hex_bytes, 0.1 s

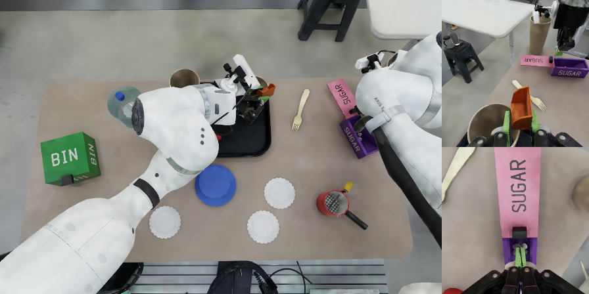R 423 776 307, 0 100 0, 92 0 38, 0. L 98 656 310, 75 54 38, 48 -5 -88, 26. Camera 875, -1 97 25, 100 1 0

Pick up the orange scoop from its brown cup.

800800800800800800FF2906817750800800800FF0
